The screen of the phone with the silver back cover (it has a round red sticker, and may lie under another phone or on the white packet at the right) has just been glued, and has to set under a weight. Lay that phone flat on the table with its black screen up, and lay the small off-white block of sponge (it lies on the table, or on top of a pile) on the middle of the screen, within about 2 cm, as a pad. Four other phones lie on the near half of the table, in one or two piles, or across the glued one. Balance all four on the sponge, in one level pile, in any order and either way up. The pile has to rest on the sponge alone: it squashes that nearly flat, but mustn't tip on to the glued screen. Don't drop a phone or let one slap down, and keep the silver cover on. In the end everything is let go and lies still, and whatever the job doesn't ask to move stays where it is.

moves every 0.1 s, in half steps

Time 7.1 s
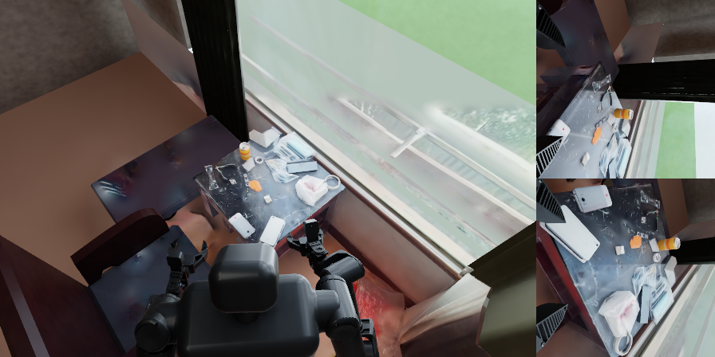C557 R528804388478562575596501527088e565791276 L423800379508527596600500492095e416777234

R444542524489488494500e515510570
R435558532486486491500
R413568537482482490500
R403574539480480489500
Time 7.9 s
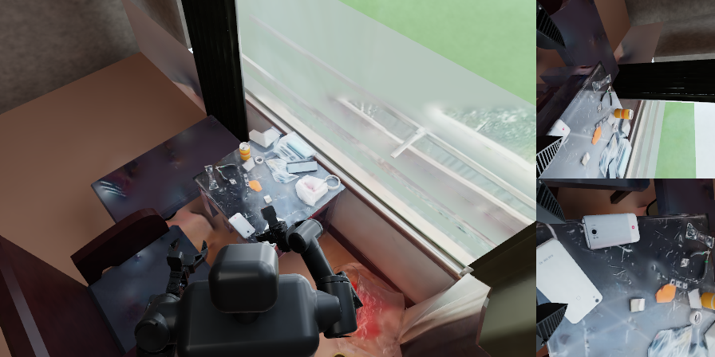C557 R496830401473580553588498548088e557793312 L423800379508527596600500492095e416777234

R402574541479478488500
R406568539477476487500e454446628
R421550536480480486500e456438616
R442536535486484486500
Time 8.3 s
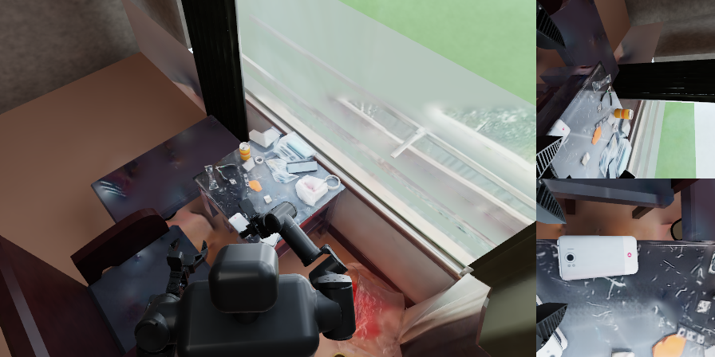C557 R476844409473590534578500562088e546783336 L423800379508527596600500492095e416777234

R458522522489488491500
R473512517494492492500
R490506510
R495502503e506486515
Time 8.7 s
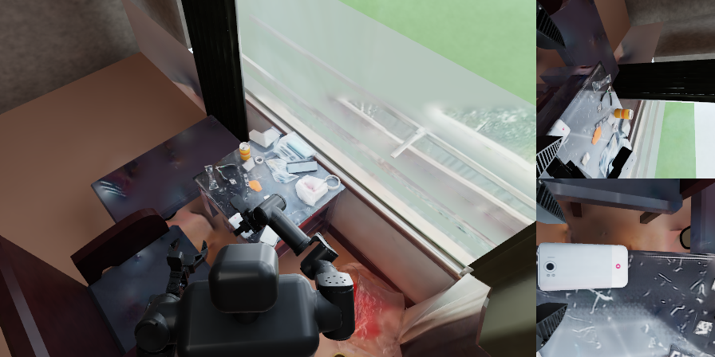C557 R470847411474592528575500566088e540777344 L423800379508527596600500492095e416777234

Re514492509
R509502505
R503500503
hold
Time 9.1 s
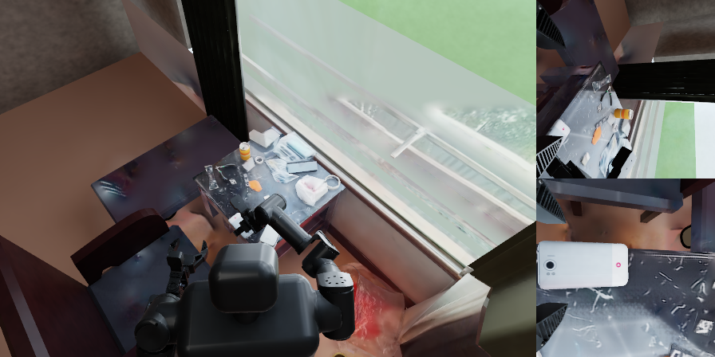C557 R471847412475592529575499566088e541776345 L423800379508527596600500492095e416777234

hold
hold
hold
hold
R500514503
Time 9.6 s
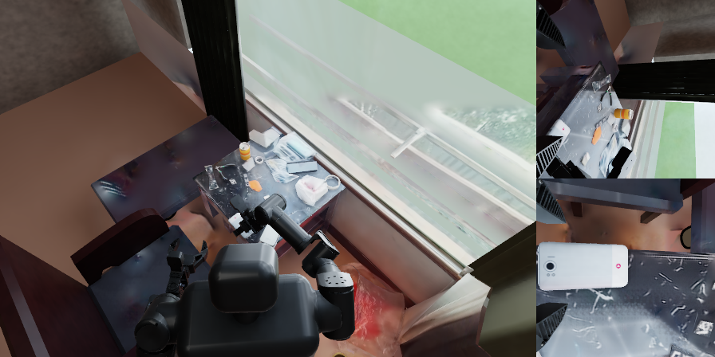C557 R470847412475592529575500566088e541776346 L423800379508527596600500492095e416777234

R499526504
R499536504500502500500
R495538509e500488513
R493530505e500484516
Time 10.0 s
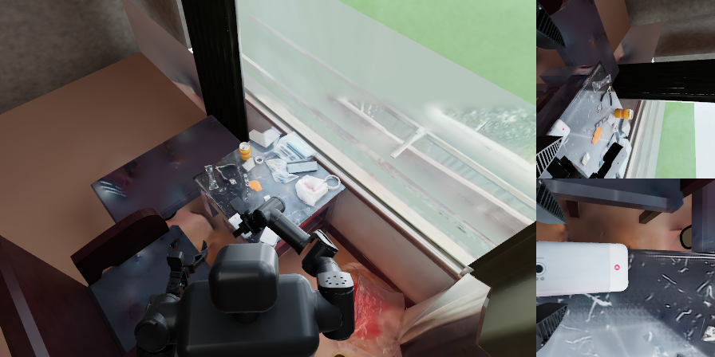C557 R469853413474592529576501566088e540775347 L423800379508527596600500492095e416777234

R504520508
R502510504
R500504500
R497500500499500502467
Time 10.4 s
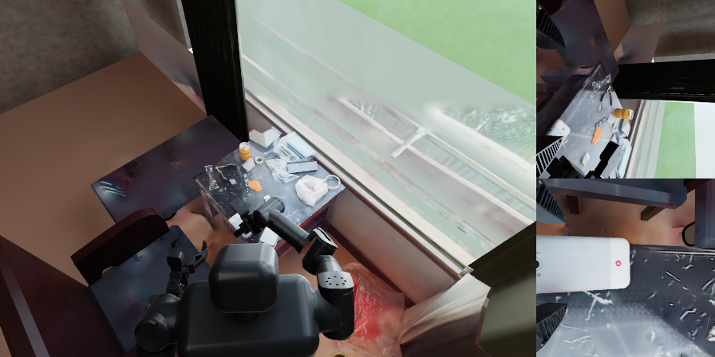C557 R469856414475592529576500565088e540774348 L423800379508527596600500492095e416777234

R497500500499500502467
R497500500500500500472e505490509
R498500499500500500484e506492508
R503500503501498498484
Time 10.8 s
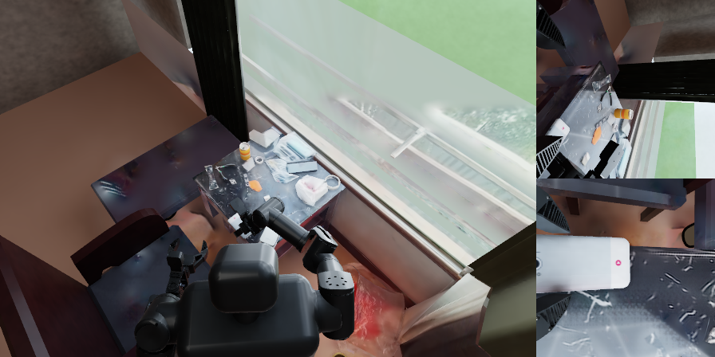C557 R469856413475592529575500566071e541773349 L423800379508527596600500492095e416777234

R502500501500500500484
hold
hold
hold
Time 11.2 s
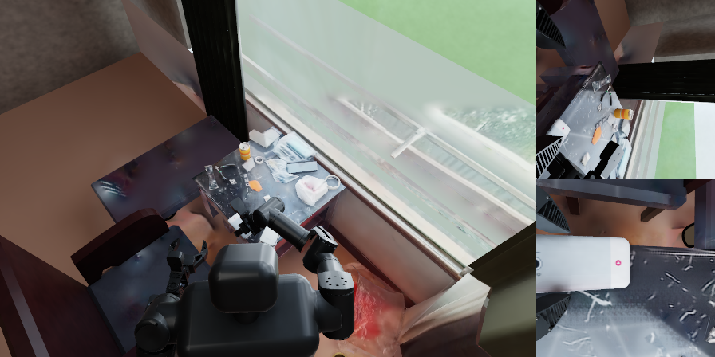C557 R469856413475592529575500566071e541773349 L423800379508527596600500492095e416777235

hold
R502484501 L506500502498500496493
R503470500 L509502505498502493493
R504438501 L512500507496502492494e461502512
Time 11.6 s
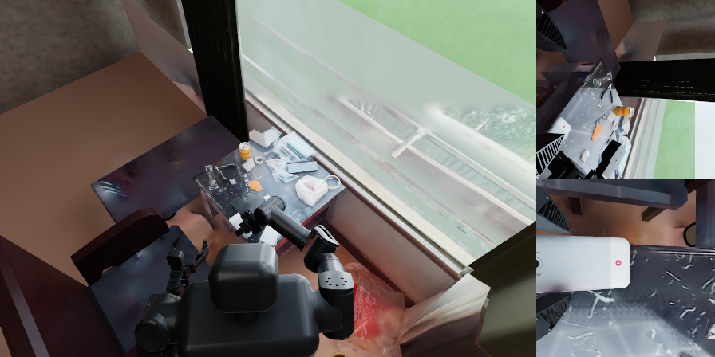C557 R470852413476593528576500566071e543772349 L424800380509528596600497492090e415778236

R504418501 L511502506496500492500e450500513
R509416502496504515490 L527502514493504484500
R513424500488508527490e559480513 L542504522487506471500
R520444501478514539490e575480507 L556500533483506460500e497542557
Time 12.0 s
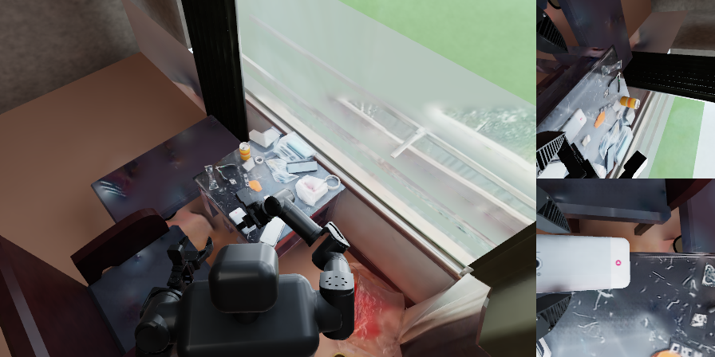C557 R472837411464591522577516562071e551770350 L431802383517534593597479490088e412781242

R519458505473518545490 L565502541480508452500e497548573
R517462501469518550490 L571504546478510448500
R521466497469518550490 L570504550478508445500
R524464499469520550490 L572504551477506442500e526544591
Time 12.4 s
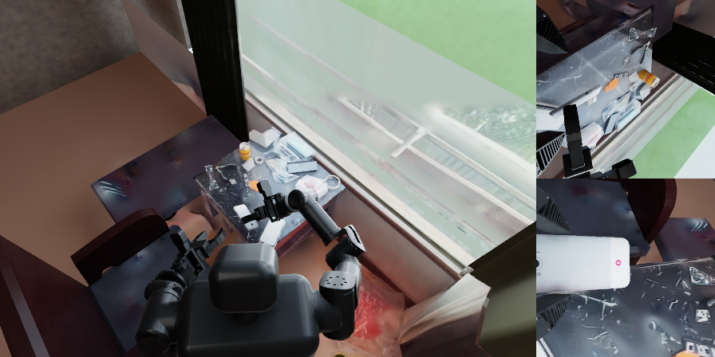C557 R475829411436576510571554545071e562770347 L447804391538538584580441491088e417791258

R523464498466520550490 L572506551477506442500e510532589
R523464498466520550490 L574512548475510446500
R523464498469520550490 L578512547475510443500
R523464498468520551490 L577508548475508443500
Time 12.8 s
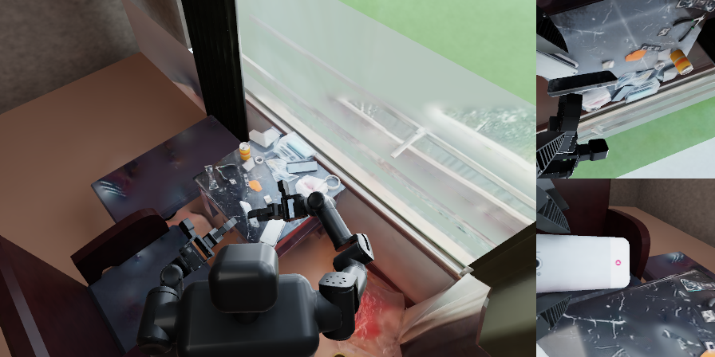C557 R479821410413549505549585520071e568772343 L463806399558533574549413500088e421797274

R524464496466520550490 L575512547473508441500e500508570
R524466496468520549490 L569510542476508447500e479502560
R524466496468518549490 L560520534478508458500
R521470497471516544490 L548510524486506470500
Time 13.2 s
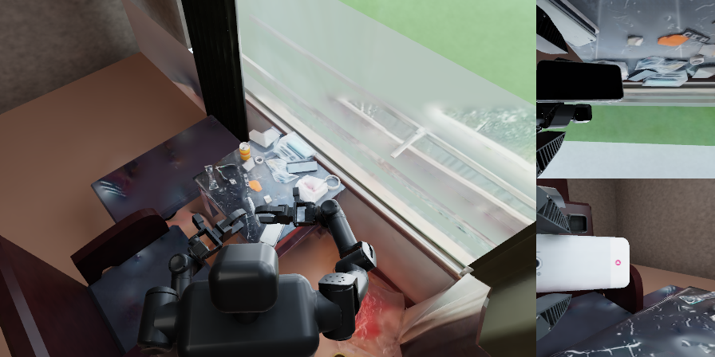C557 R483814409403521508521598497071e570774339 L475807406571522567518402513088e422798285

R517474498477514538490 L532506518491504480500e484498528
R508482496484508526490 L515502510495502488500e464496515
R506488499489506517490 L507506504
R502488501494504511490e508496499 L509502502498502499500
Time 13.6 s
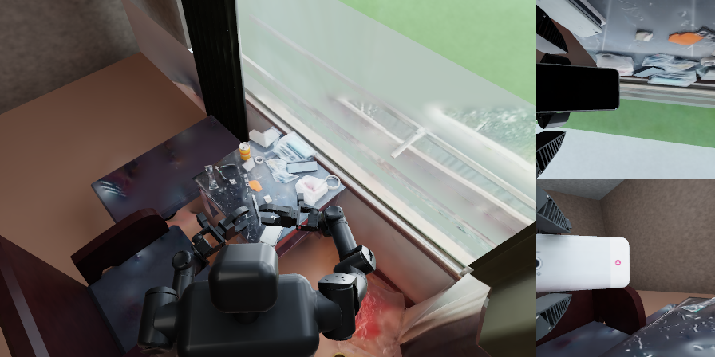C557 R485810409401504514502599484071e569776338 L479808409574518565509402517088e419797289

R501494498498502506490e510494500 L506500502e471496507
R501498496499500502490 L506500502498500496500e461494507
R498492499 L506504499
R498492499499500504490 L508502499498502496500
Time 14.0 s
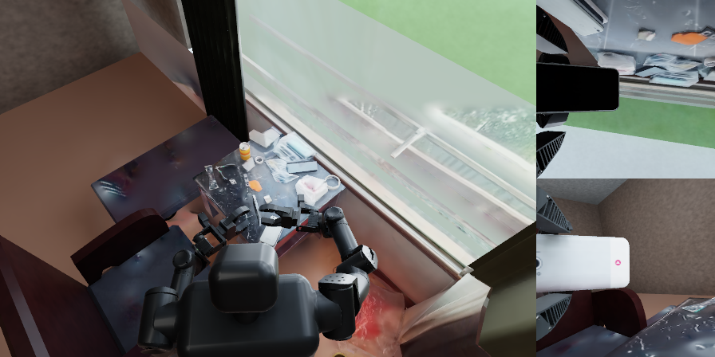C557 R486810409401501515499598482071e570776337 L480808409574517565506402518088e413796290

R500492500498500506490 L505500504e473494511
R500494500 L506500502500502497500e467492512
R498494499499500504490 L507502501498502499500
R498494499 L506502499
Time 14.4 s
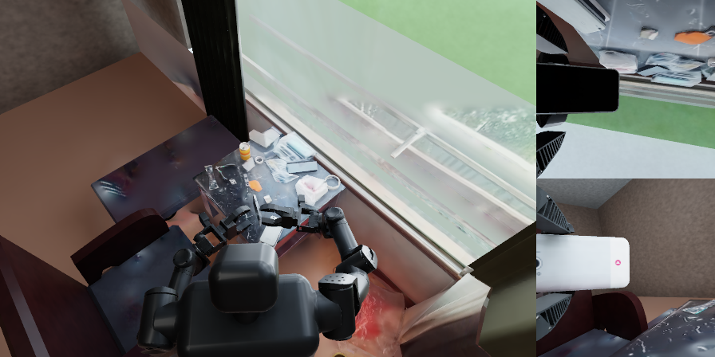C557 R486809409401499516496598481071e570776337 L481808410575516564505402519088e410795291

R498496499
R498496499
R497496500
R497496500
hold
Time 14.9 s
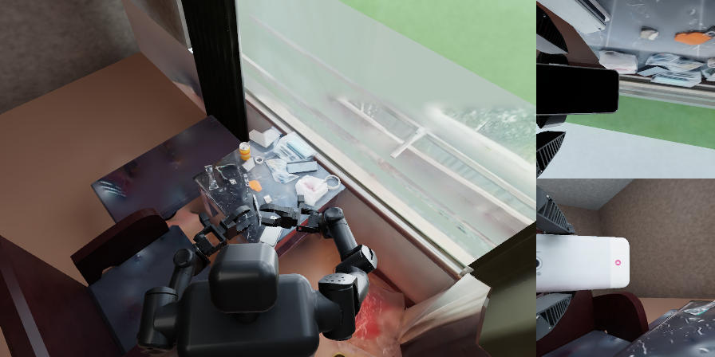C557 R486809409401499515496598481071e570776338 L481808410575516564505402519088e410796291

hold
hold
L507504511
L513508521501498498500
L521506531
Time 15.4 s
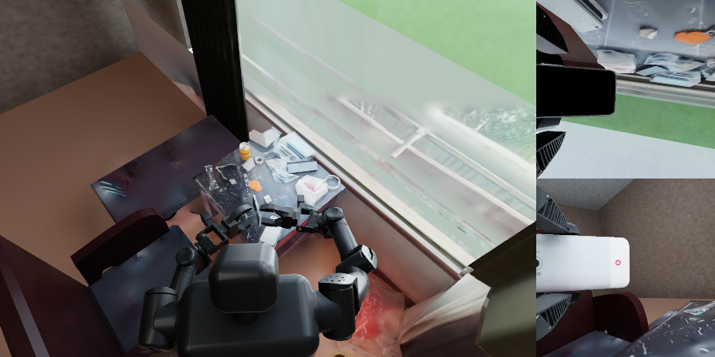C557 R486809409401499515496598481071e570776338 L483810412575515565504402519088e411796293

L526508532e493494536
L521502525e483492533
L514504511
L509502505
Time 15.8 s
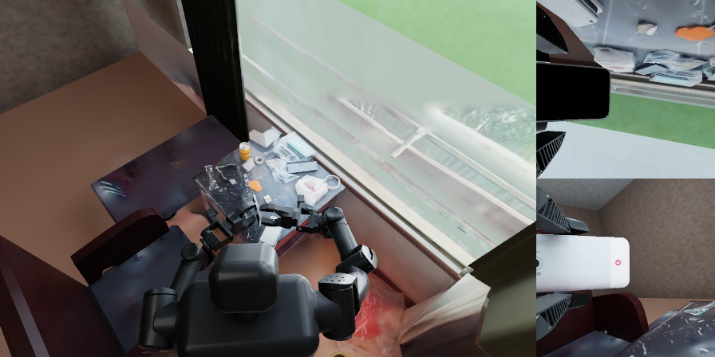C557 R486809409401499515496598481071e570776338 L487811416575515565503402519088e410795298

L502500504
L500498503501500498467e481494508
L500498503501500498467e475492508
L500502500500500503471
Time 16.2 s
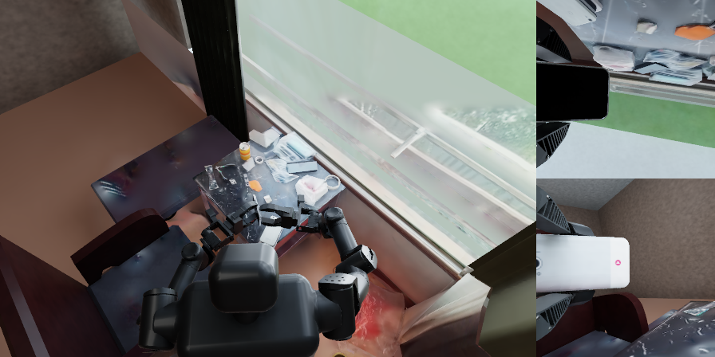C557 R486809409401498516495598481071e570776338 L487810417574514565503402518071e408794300

L501500498502500501484
L500502497500500500484
L501502498500502500484
hold
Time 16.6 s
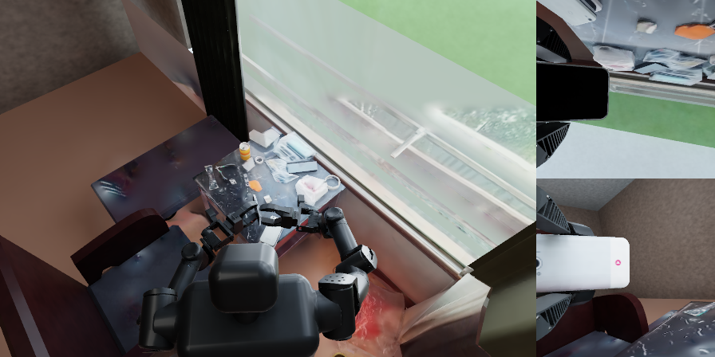C557 R486809409401498515495598481071e570776338 L487810417575514565503402518071e408794300

hold
hold
hold
R501500498500500500517
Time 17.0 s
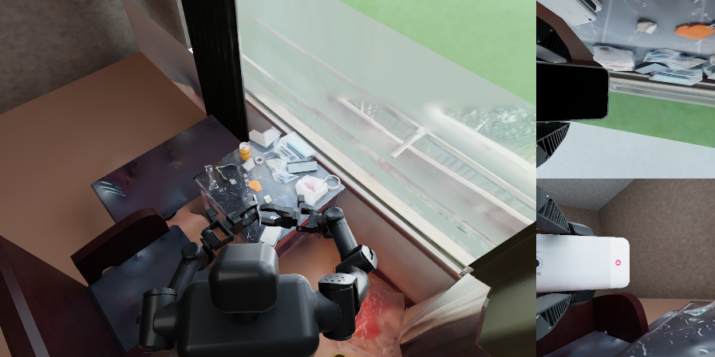C557 R486809409401498515496598481072e570776338 L487810417575514565503402518071e408794300

R501500498500500500517
R503500500500500500514
R504502501500502500507 L495496503
R520504498 L481496495e477494494
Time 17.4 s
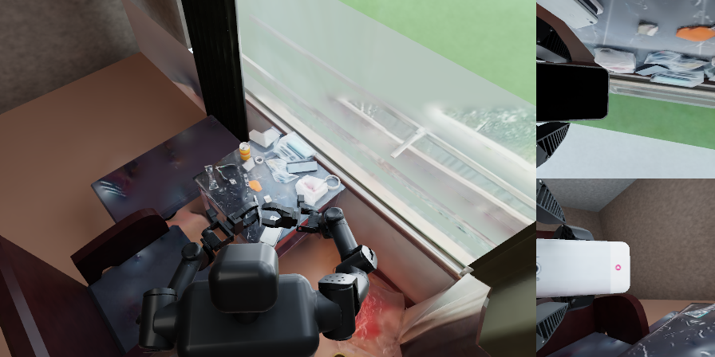C557 R486808409401498516495598481087e571775337 L487811416575514565503402518071e407793300

R535506495 L470496486e466492485
R560512503501500496500 L474510491499502517490
R572516510501500493500e529466519 L483516502497504529490
R559520526514498470500 L483518520497506544490
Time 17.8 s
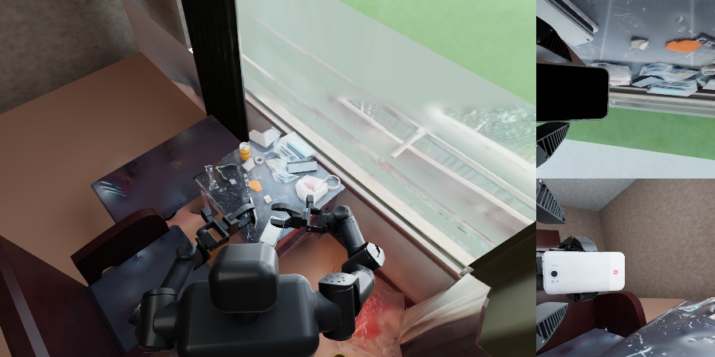C557 R497810409401502515500599483087e575772338 L481815415573528563519404521071e402791301

R535526529526496449500 L486528530497508554490
R523518538532494446464 L488528537498508558490
R526522544532494446464 L487532538496510561490
R529524550532494446469 L488534537496510561490
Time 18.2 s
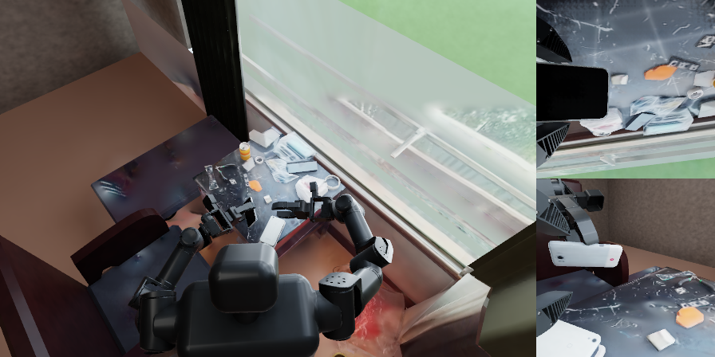C557 R503817417409538516539592505060e581766340 L477824421557560557560423522071e401787313

R529524550532494446485 L488532539497510560490
R529524550532494446500 L491534536494510560490
R526524550532494446500 L488534539496510561490
R526524550533492444500 L492530538496512561490
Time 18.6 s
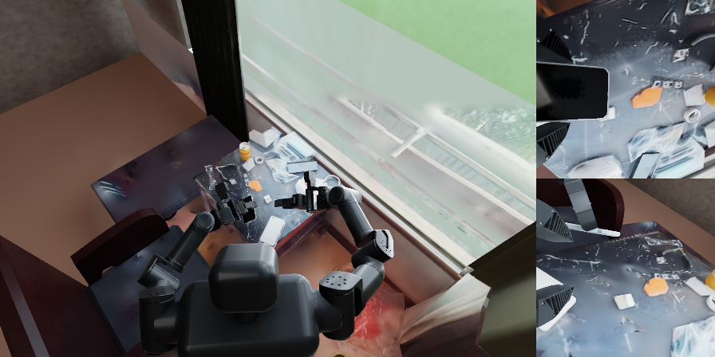C557 R509822426426563523567570523052e581762343 L474831428532580551586453520071e406781327

R526524547533492444500 L492532532495510563490
R520520542532494446500 L494524526495508556490
R515520536530494445500 L496520520495508550490
R509528539527494452500 L491534521496506533490
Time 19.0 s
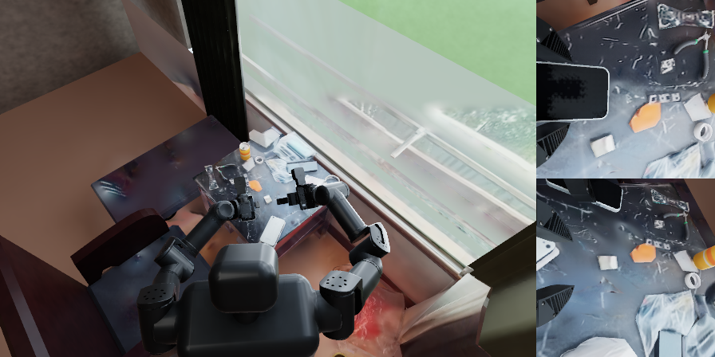C557 R515828435456582537588530537052e579761346 L472838432500589546599492515071e419774340

R507536545523494459500 L492548522499504517490
R504550545517496470500 L487562515501500508490
R498556543512498479500 L495562509
R499546530506500487500 L497548503e516490508
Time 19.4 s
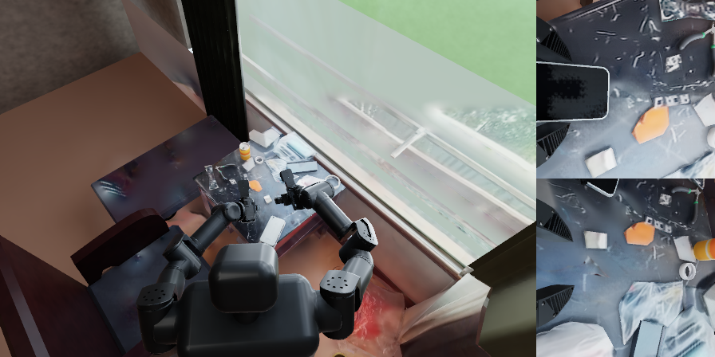C557 R514838445474584547590504543052e571762350 L471850435495589546599499514071e426771343

R499532517503500490500 L497534500e509490508
R503512513502500494500 L496512505
R502504504
R505500504e498508496 L503496503
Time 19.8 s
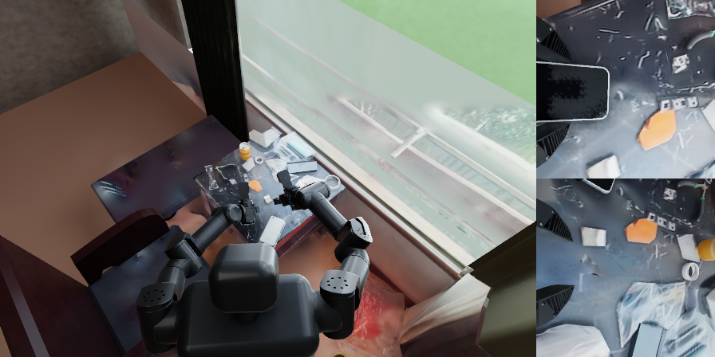C557 R514840447476584548590500544052e567762351 L470853435494588546599500514071e426770344

R506502502e498508496 L503496503
hold
hold
R504500501
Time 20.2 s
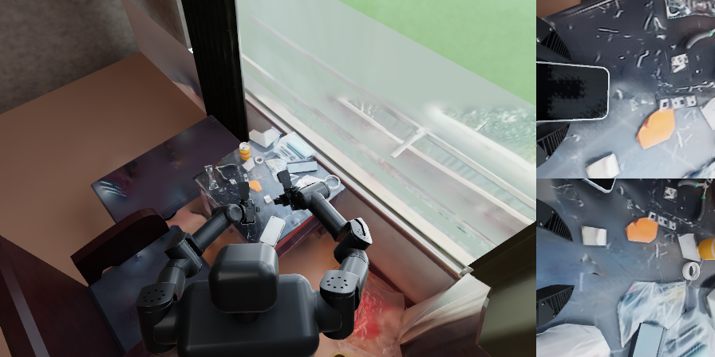C557 R514841446476584548590500544052e567763351 L471853436494588546599500514071e427770344

R503500503
hold
hold
hold
L500506500
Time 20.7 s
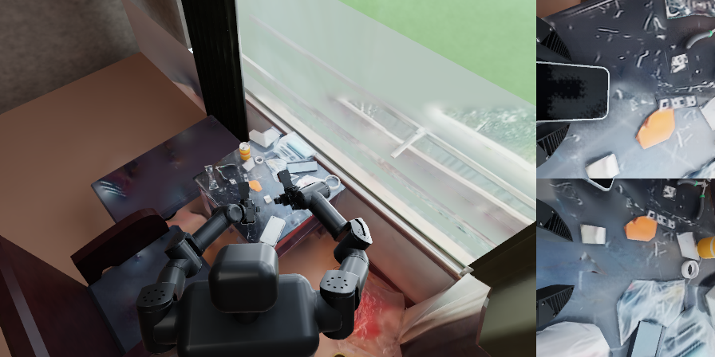C557 R515840447477584548590500543052e567763351 L471853436494588546599500514071e427770344

L499512502
L497514500
L496510499
L498510499
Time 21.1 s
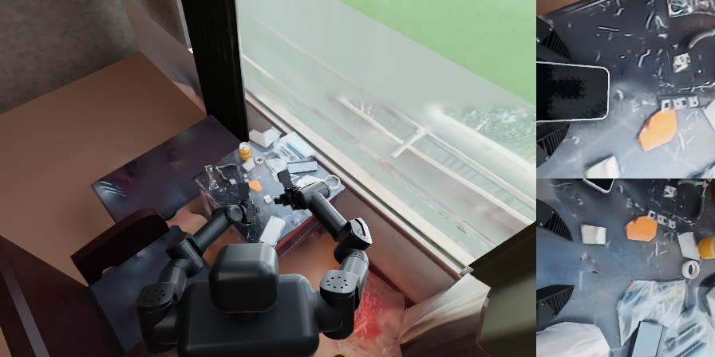C557 R515841447477584548590500543052e567763351 L471855436494588547599500514071e428770344

L500512500
L498512499e505490507
L498510499e504490508
L494510501
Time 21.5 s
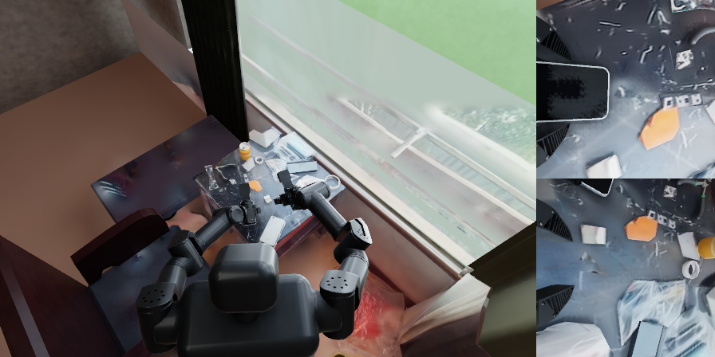C557 R515841447477584548590500543052e567763351 L471856436494588547599499514071e428769345

L493512499
L500500500500500500490
L500500500
hold
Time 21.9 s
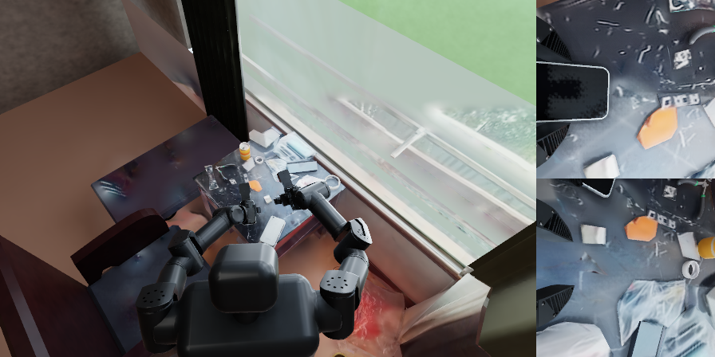C557 R515841447477584548590500543052e567763351 L471856437494588547599499514071e429769345

hold
hold
hold
L500502500500500500517
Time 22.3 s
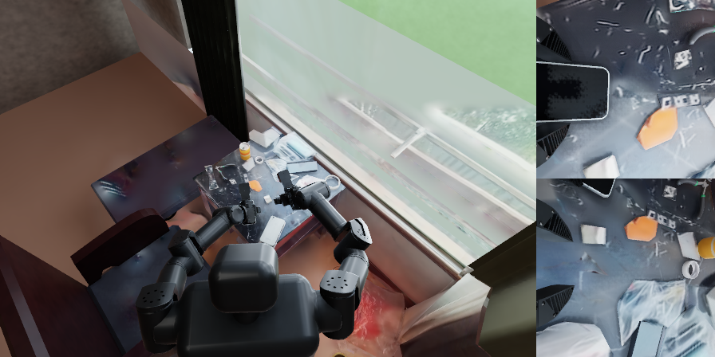C557 R515841447477584548590500543052e567763351 L471856437494588547599499514072e429769345

L500500500500500500517
R489498501 L498500499500500500514
R476498501 L498500499500500500507
R455500504 L497486495
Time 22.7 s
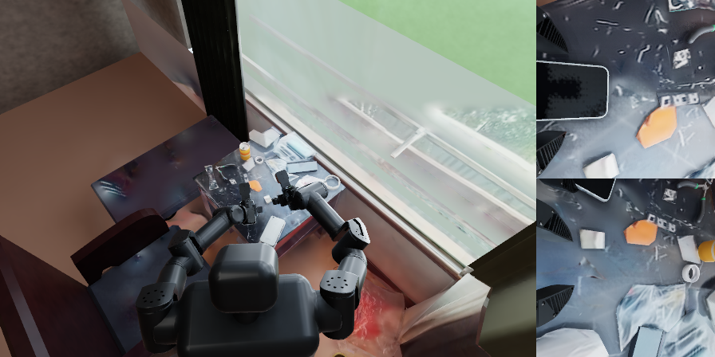C557 R511841446477585548590500543052e564764352 L472856437494588547599499514087e427769345

R444500508 L498472490
R444508508 L484452484
R455516507 L471440479501502498500
R472520505 L441432474506510499500e387496479
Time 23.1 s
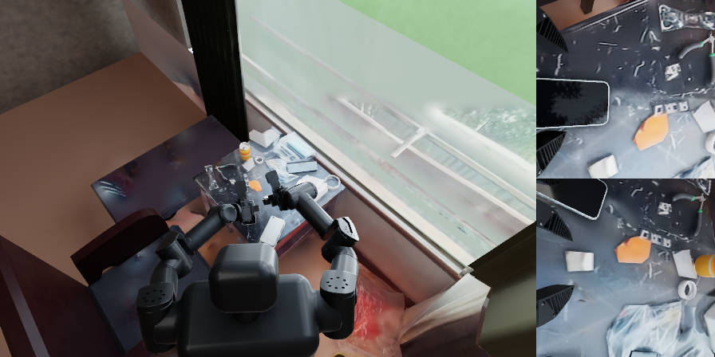C557 R501844447476585548590501544052e556764354 L467846433495588548599499512087e416770343

R483516504 L426428467508520499500e369488470
R496506505 L404428465510520503500
L411426463510518500500
R500496503 L416430464508516499500
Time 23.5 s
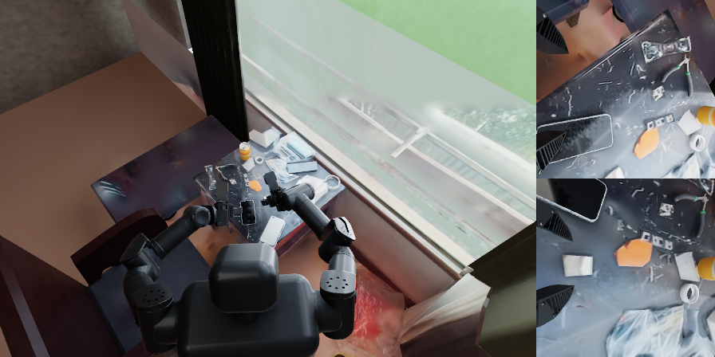C557 R500845447477585548590500543052e554765354 L451833427500585553600499501087e393766336

R500496503 L414432466507516501500
L429442473507514501500
L440450479506510499500
L464466483503508500500
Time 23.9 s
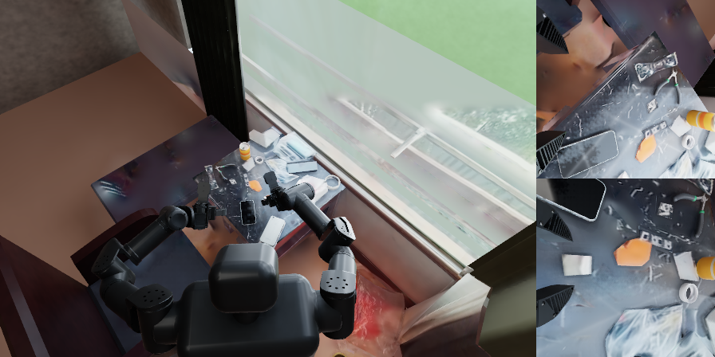C557 R500845448477585548590500543052e554765354 L436822421506583556600499491087e377759327

L476478491
L491490495e493500489
L491494498502502501500
L495496496
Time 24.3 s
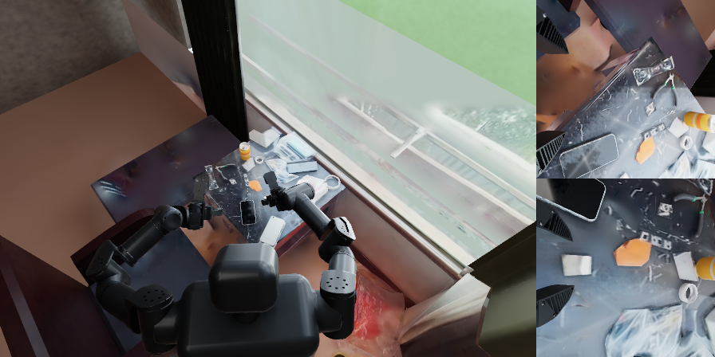C557 R500845448477584548590500543052e554765354 L432819420506582557599500489087e374757325

L495496496
L497498497
hold
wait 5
R498508506
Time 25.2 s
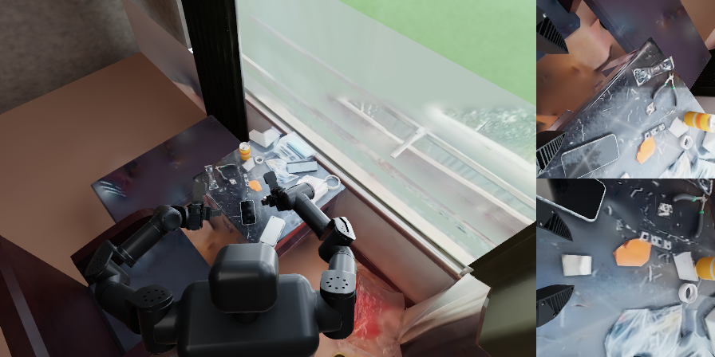C557 R499845448477584548590500543052e553764354 L432818420506582557599500489087e373757325

R495518512
R494530516
R496536517500498500500
R497532516
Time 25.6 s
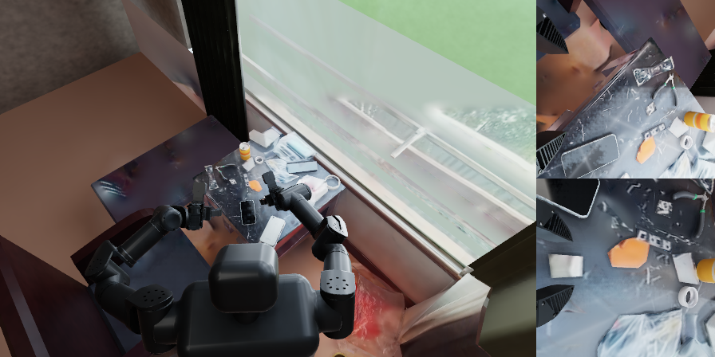C557 R498849451475584549590501545052e548764356 L432818420506582557599500489087e373757325

R501528511
R501516506
R502508501
R502504501
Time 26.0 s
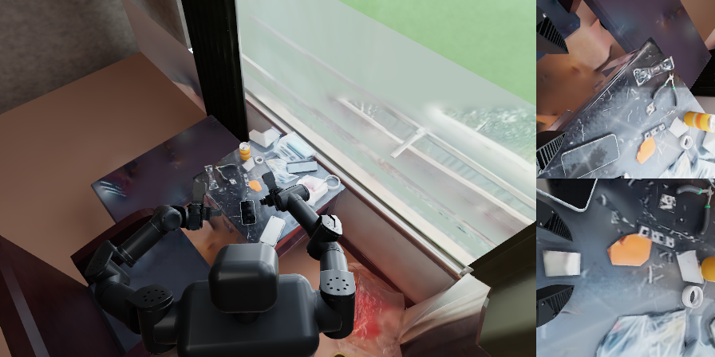C557 R498853453476584548590500544052e543763356 L432818420506582557599500489087e373757325

hold
R501502498498500499472
R500502500498500499472
R500502500500500500478
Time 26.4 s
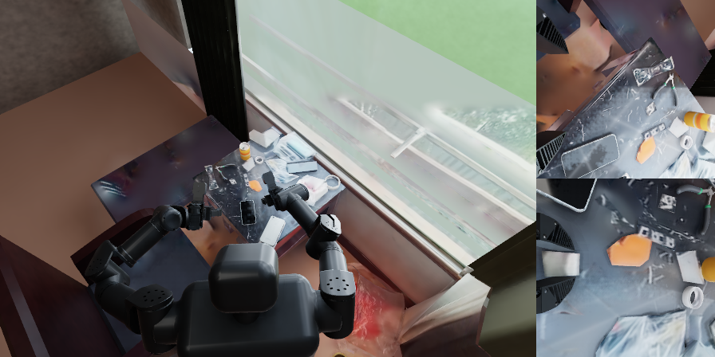C557 R497853453476584548590500544029e543762357 L432818420506582557599500489087e373757325

R501502498500500500491
hold
hold
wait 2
R498486499
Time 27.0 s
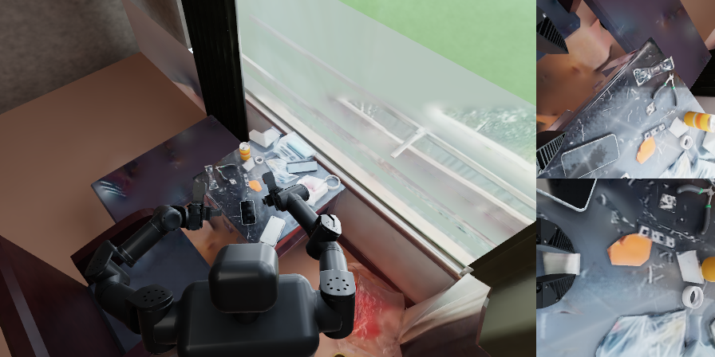C557 R498853453476584548590500544024e543763356 L432818420506582557599500489087e373757325

R497468497
R472458484502506501500
R449460468502512501500
R417476444500518503500
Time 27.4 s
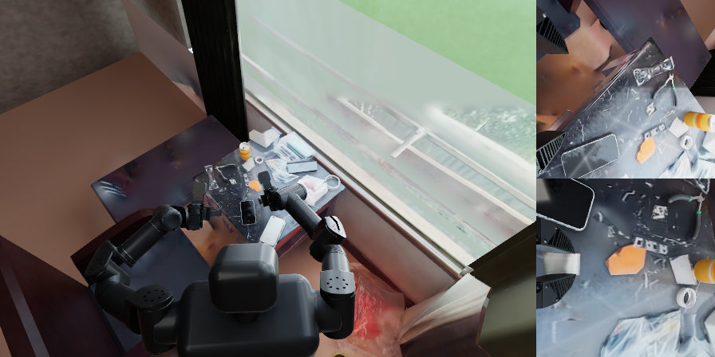C557 R492846448481584550593499537024e545765354 L432818420506582557599500489087e373757325

R406488435500524503500
R406498435499522504500
R422500446499518504500
R451498465500514503500
